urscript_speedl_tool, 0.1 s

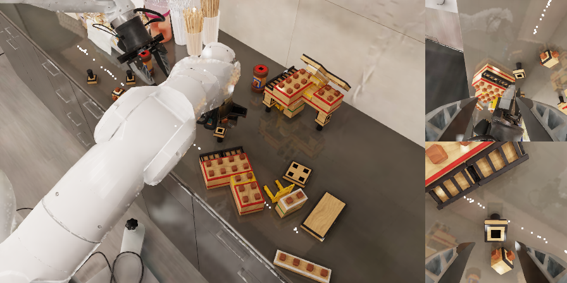R 19 720 641, 6 97 25, -96 -1 28, 44. L -141 612 708, 48 76 -45, 61 8 79, 43. Camera 807, 0 78 63, 100 0 0

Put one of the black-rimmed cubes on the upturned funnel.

speedl(in_tool([0.005, -0.002, 0.010, 0.00, 0.00, 0.00]), a=5) # right
rq_move(107) # right
speedl(in_tool([0.000, 0.000, 0.000, 0.00, 0.00, 0.00]), a=5) # left
rq_move(106) # left
